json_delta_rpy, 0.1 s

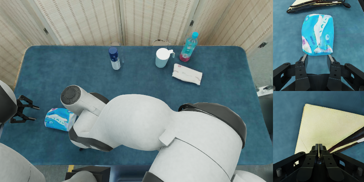R 333 242 58, 3 2 -100, -95 32 -2, 3. L 318 533 78, -3 -58 -81, -100 6 0, 43. Camera 155 13 886, 36 2 -93, 6 -100 0

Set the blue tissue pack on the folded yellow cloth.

{"right": {"position": {"x": -4.1, "y": 10.7, "z": -0.4}, "rotation": {"roll": 3.5, "pitch": -0.8, "yaw": 0.9}, "grip": 0.25}}
